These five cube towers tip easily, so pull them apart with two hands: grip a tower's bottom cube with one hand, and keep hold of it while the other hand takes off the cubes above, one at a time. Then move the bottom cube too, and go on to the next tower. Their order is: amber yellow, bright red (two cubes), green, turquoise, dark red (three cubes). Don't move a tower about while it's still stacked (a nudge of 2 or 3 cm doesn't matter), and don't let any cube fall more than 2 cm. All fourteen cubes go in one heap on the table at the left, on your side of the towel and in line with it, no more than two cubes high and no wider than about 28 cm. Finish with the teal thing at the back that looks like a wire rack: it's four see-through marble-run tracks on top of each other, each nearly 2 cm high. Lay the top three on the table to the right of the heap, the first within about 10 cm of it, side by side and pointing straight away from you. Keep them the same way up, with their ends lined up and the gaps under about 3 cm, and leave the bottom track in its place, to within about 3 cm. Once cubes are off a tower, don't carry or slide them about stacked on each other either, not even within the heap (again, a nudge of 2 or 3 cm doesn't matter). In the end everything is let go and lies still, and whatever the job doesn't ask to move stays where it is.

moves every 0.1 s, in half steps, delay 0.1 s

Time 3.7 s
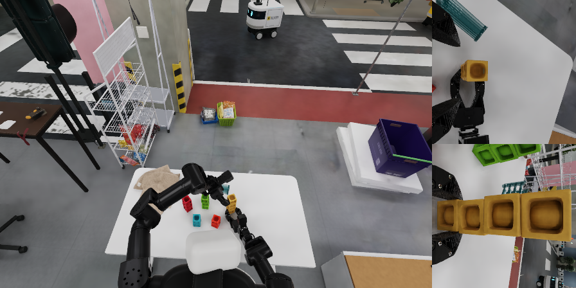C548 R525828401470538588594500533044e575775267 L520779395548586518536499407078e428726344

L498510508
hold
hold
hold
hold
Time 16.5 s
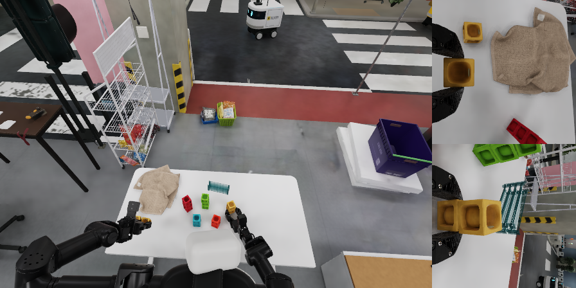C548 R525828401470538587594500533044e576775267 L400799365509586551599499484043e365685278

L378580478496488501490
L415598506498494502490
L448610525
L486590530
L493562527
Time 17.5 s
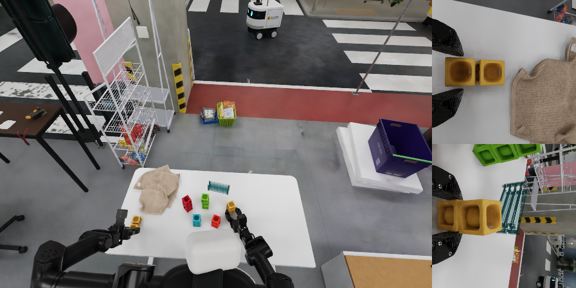C548 R525828401470538587594500533044e576775267 L378826367504587549600500492051e364701283

hold
hold
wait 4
L505474495500500500506
L509450487500500500506
L545434497502504500509
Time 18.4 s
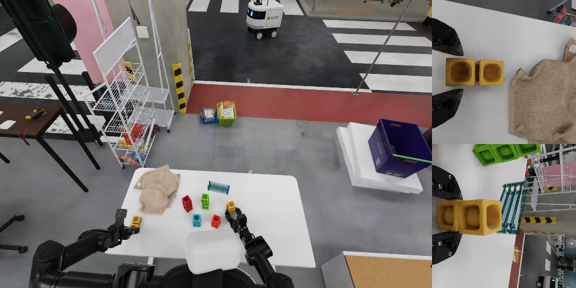C548 R525828401470538587594500533044e576775267 L379823367504587549600500493053e364699283

L582432508502508500506
L618440521500518498506
L627448531500526498500
L636452536502530498500
L636454536502532498500
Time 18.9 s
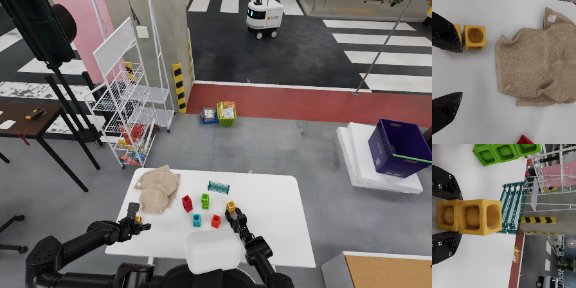C548 R525828401470538587594500533044e576775267 L401809369509587548598501480062e364696283

L638454537503534496500
L635452540503534496500
L633452540505532497505
L634452542505532497505
L637462541503532496506e563624585
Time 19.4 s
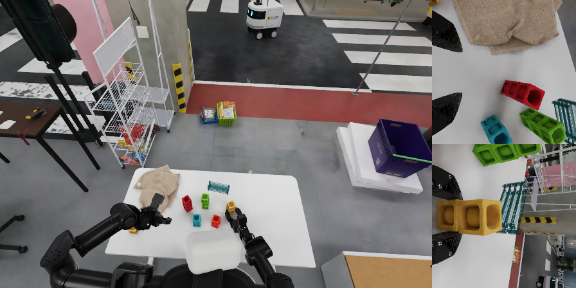C548 R525828401470538587594500533044e576775267 L433800376523588543588501452064e368716294

L641468541503532496500e579608597
L643480540503532494500
L639490539503534496500
L639502531500534498500
L639506529500532500500
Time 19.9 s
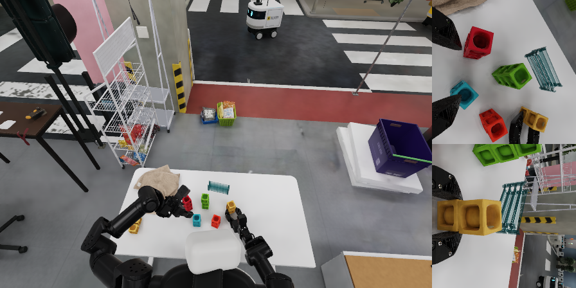C548 R525828401470538587594500533044e576775267 L466795386536586535570500429069e387736317

L639508527498532500505e590484585
L637508527498534500505e586468580
L628510531502534502506
L632514525502532502500
L624518524500526502500
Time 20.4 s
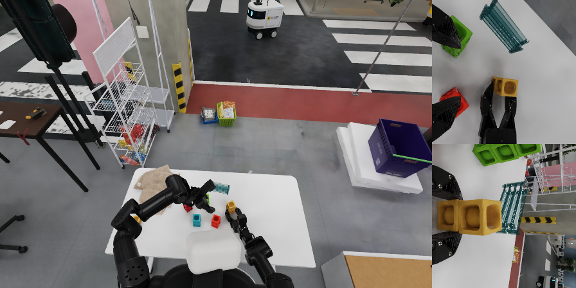C548 R525828401470538587594500533044e576775267 L500797394545586524547499412074e409734336

L615522524500520502500
L580532519502512502500
L549538509500506502500
L516528503
L506510501
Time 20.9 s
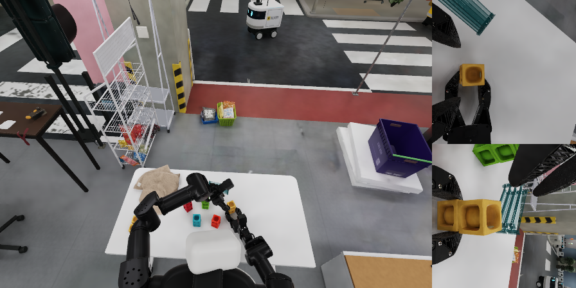C548 R525828401470538587594500533044e576775267 L521803398547586518536499407075e428731343

L502502500
hold
hold
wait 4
L516528503500496500490
L531554508500494500490
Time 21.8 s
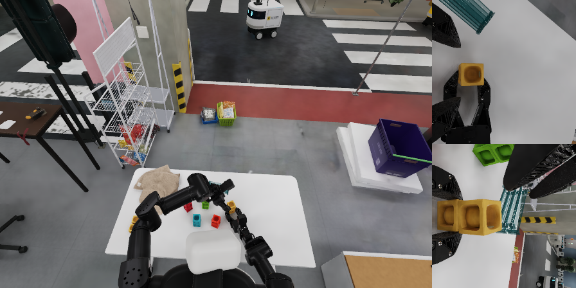C548 R525828401470538587594500533044e576775267 L522804399547586518537500407075e430731343

L533564500498494502484
L526554501500494502488
L514528501500498500469
L502512498498500500474
L498502502500500500480
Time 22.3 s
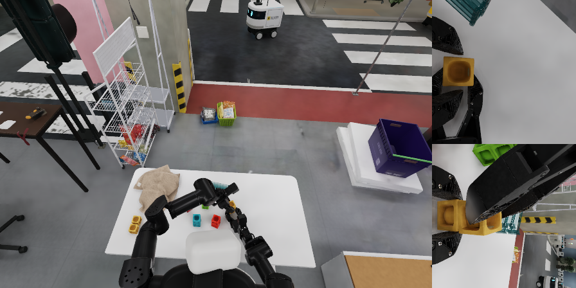C548 R525828401470538587594500533044e576775267 L528815400546586520540500408049e438736342

L498500502500500500492
L498500500500500500492
L498500500500500500492
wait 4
L493474497500498500477
L485448493500494500490
L467412492500488498490
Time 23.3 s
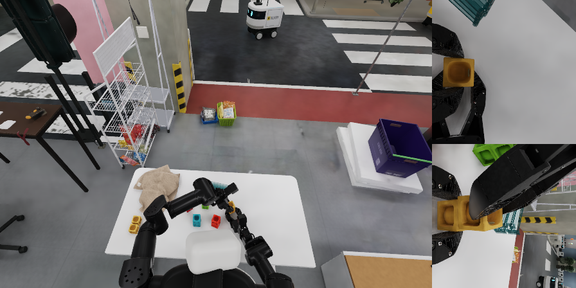C548 R525828401470538587594500533044e576775267 L526813399545587520541500409044e435736341

L448394484500482498490
L415416475503478496490
L395446465501474496490
L376484458498472498490e396540447
L380498458501472496490e383524441
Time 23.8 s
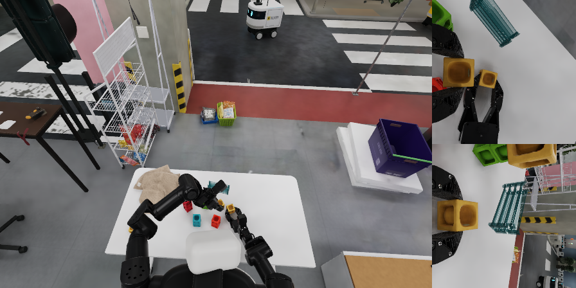C548 R525828401470538587594500533044e576775267 L507795391540587528557500418044e420740336

L365512460502470500490
L368514454500472500490
L370510455500472500490
L370508457500472500490e383468410
L368510454500472500490e388452403
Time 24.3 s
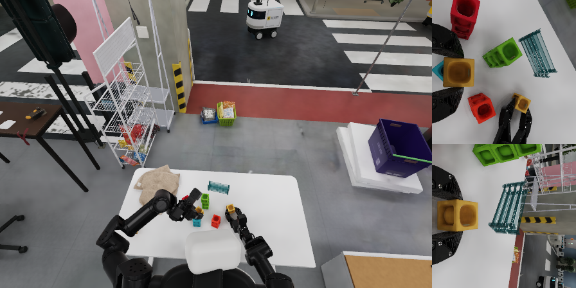C548 R525828401470538587594500533044e576775267 L475797380533586538576500435044e392742317

L365510451500472502490
L369510450500472502490
L369510452500472502490
L365512450500474502490
L362512447499474504490
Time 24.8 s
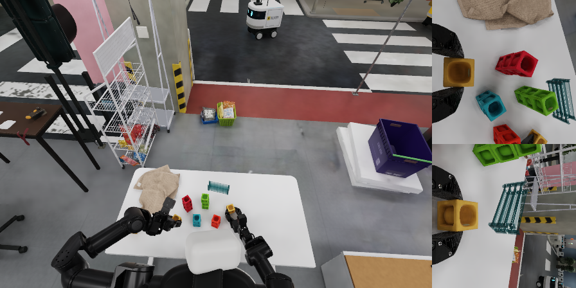C548 R525828401470538587594500533044e576775267 L443799370524586545590498456044e369721293

L360514444498474508490
L359520438497474507490
L362520437495472503490e528376479
L361516441495470503490e527408477
L362518443497474504490
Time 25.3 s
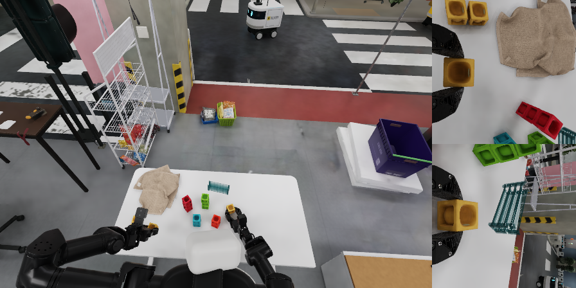C548 R525828401470538587594500533044e576775267 L411801358512586550598499479043e368680284

L364516447498478502490
L371538463497484504490
L381556481499492504490
L424584506
L452600525
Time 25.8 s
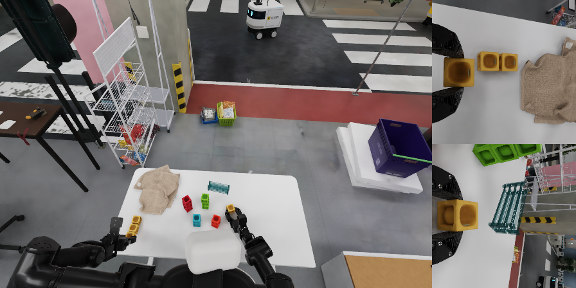C548 R525828401470538587594500533044e576775267 L381811350504587550600500492043e369676281

L486582532
L494556531
L498526520502500500514
L500508510502498500509
L499500506502500500507
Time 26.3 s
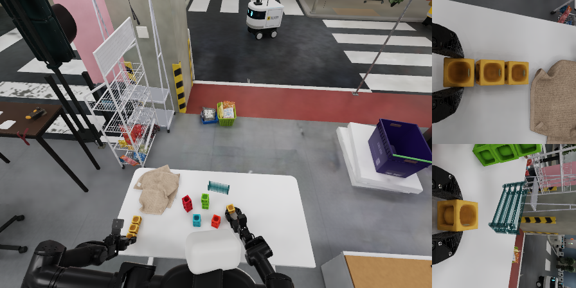C548 R525828401470538587594500533044e576775267 L377826354504587550600500492047e364692283

L501498504
L499498504
hold
hold
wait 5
R500500500500500500533 L505476493500500500506
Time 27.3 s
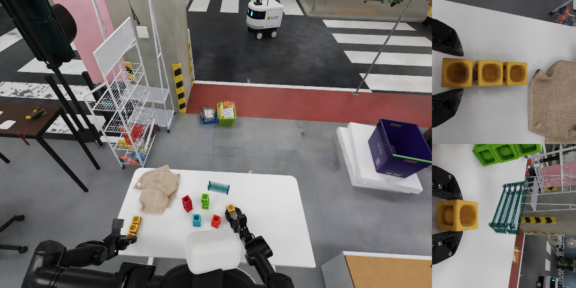C548 R525828401470538587594500533044e576775267 L377826355504586550600500492051e365691283

R500500500500500500533 L509452487500500500506
R500496502502500500528 L549440491498502500509
R499490506504500501513 L586440498498506500506
R506482481 L626450514500516498505
R514470458 L634462522500522498500
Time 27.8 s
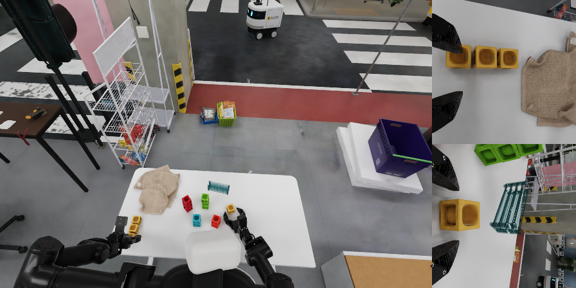C548 R525829400470538588594500533076e577775266 L388814354504587549599501489060e366683283

R526466430 L642468525503528496500
R531462412 L641468527503530496500
R528478420 L640468525500530498500
R522492439 L641466527502530498500
R512498470 L645466532503530496506
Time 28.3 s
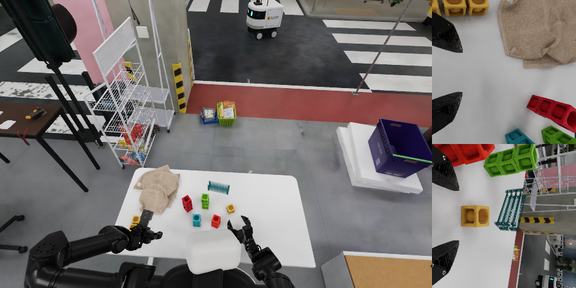C548 R531822383469537588594499533076e586770252 L420807358515587546594501466062e366694286

R504498491 L644468534503530494506
R502494502 L642466548505528495506
R502494502 L640466556503526494500e580708569
L644468565503528493500e601654597
L642470568503530493500
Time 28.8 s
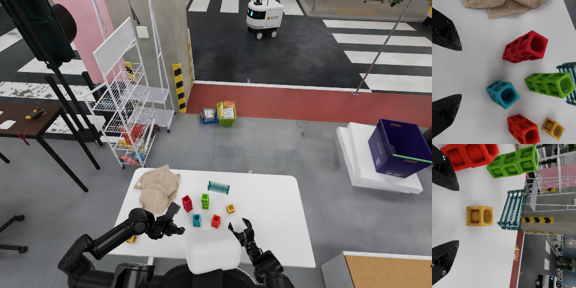C548 R532822381470537588594500533076e587768249 L453802366527588540582501443068e374734297

L635478563501530496500
L631482562500530498500
L629484560502530498506e596490606
L627484557502530500506e593468599
L624486556502530502506
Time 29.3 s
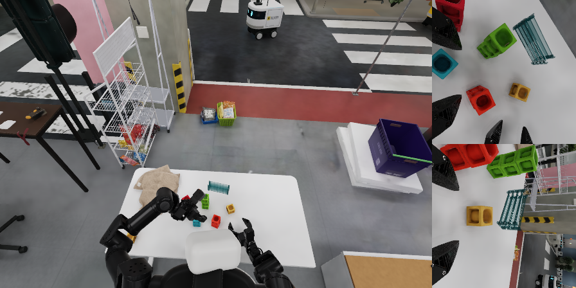C548 R532822381470537588594500533076e587768249 L486798382539586532565499424070e400744323

L626486555500530502500
L622504552500530502500
L616522551502528502500e591438558
L583562534500522502500e569464534
L548592526501516504500
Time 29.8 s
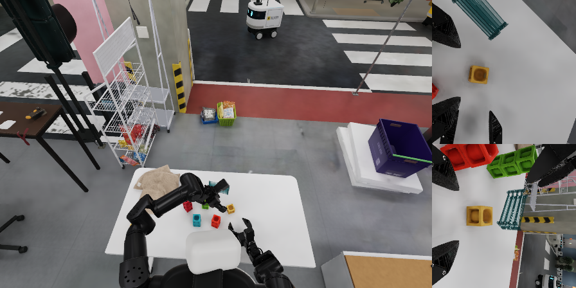C548 R532822381470537588594500533076e587768249 L517799396547586522544499410075e422734340

L519594508499508506500
L511574498499504504500
L503540496
L499516496
hold
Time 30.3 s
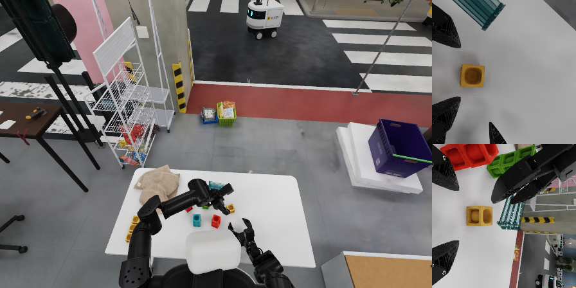C548 R532822381470537588594500533076e587768249 L521815399546587520539500408075e430735341

hold
hold
L518528501500506500490
L532556504500508500490
L531564500498508502484
L524556501498506502489
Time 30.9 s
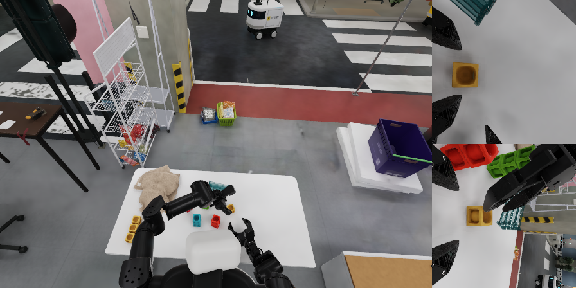C548 R532822381470537588594500533076e587768249 L526821400548586518535500406067e434736341

L512530502500502502470
L503514496500500502474
L500502498500500500480
L498502498500500500492
L498502498500500500492
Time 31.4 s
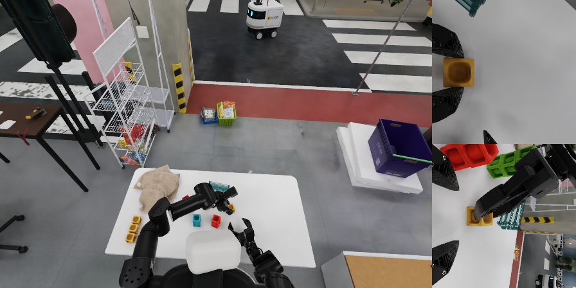C548 R532822381470537588594500533076e587768249 L528826400547586517534500406044e439738341

L498502498500500500492
hold
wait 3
L500474500500498502490
L500448500500496502490
L505400507502488498490
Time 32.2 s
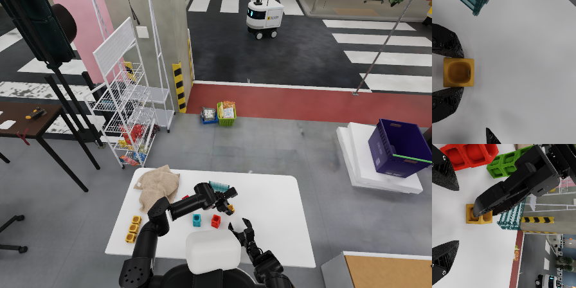C548 R532822381470537588594500533076e587768249 L527824399546587516535500406044e438737341

L504372509503480496490
R484500489500484500500 L483362505503476494490
R467500479500468500500 L460366498503472496490
R464502477498456500500 L418404490503470496490
R462502476498452500500 L400434481501470494490
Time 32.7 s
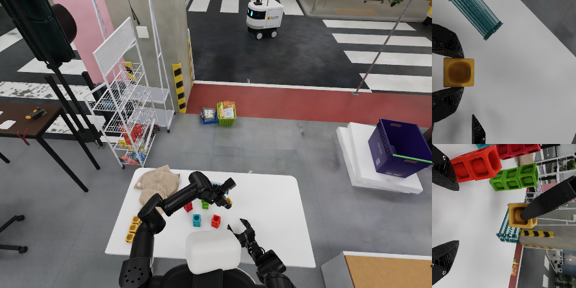C548 R527821378456537582588501548076e591767251 L519797397541588526553501415043e431735341

R465500481500452498500 L374466476501468496490
R461502480500452498500 L376472476501468496490e390518456
R463504483502452498500 L370480475500468498490e368490456
R462506485502450498500 L360486477502468502490
R464516495500460498500 L365488470502470502490
